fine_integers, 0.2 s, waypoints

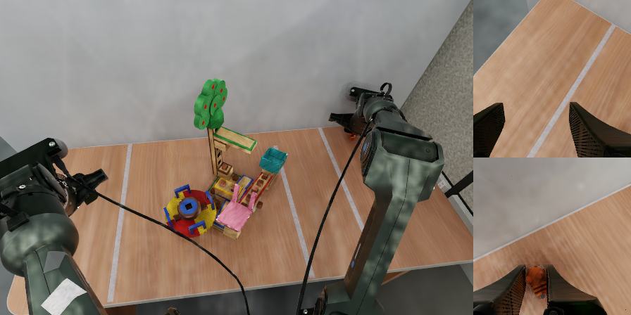R 500 -383 32, 44 -23 -87, -45 -89 0, 17. L 233 324 198, 43 31 -85, 59 -80 0, 58. Camera -31 33 657, 59 -6 -80, -10 -100 0
50019,-38348,3213,28402,-6801,7566,1715,23328,32425,19813,-27263,-8995,-7788,5839

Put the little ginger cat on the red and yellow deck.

49985,-38446,3213,28484,-6847,7551,0,23337,32400,19800,-27277,-9003,-7787,6040
